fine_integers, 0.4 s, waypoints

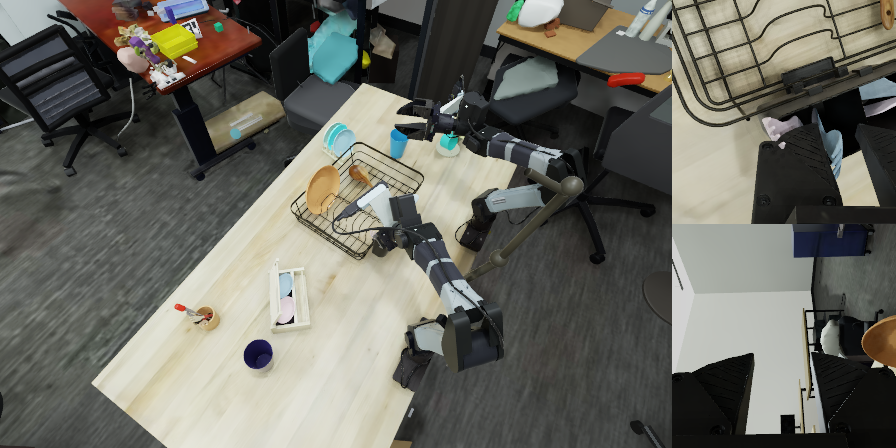R 355 -259 314, 95 33 -1, 0 -1 -100, 42. L 232 18 152, 40 -44 -80, -42 -87 26, 28. Camera 63 583 1060, 29 -46 -84, -85 -53 0
35545,-25857,31442,-13555,9631,-9616,4216,23188,1763,15177,26265,-4903,7070,2775

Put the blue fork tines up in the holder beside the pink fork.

35539,-25868,31457,-13556,9634,-9614,4318,22569,2428,16809,26394,-4815,7017,2780
